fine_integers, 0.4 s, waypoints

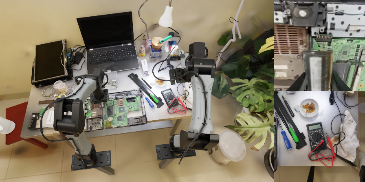R 273 -269 318, 46 0 -89, 3 -100 1, 98. L 316 157 76, 4 -1 -100, 7 -100 2, 28. Camera -165 -22 972, 51 -3 -86, -11 -99 -2
27319,-26910,31782,30496,426,7408,9820,31601,15673,7604,31235,1039,587,2814

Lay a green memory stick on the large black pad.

27330,-26911,31800,30494,418,7424,9820,27674,12562,6046,31086,213,945,2210
